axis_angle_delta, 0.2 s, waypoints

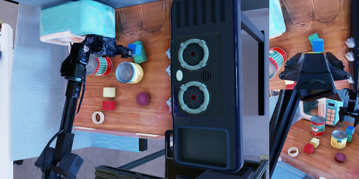R 454 -26 97, 5 -2 -100, -8 -100 1, 51. Camera 364 -489 755, -2 53 -85, 3 -85 -53

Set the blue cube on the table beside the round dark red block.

position: 0.8 -0.9 -0.4; rotation: 0.47 0.82 -0.32 1.9; gripper: 5.2
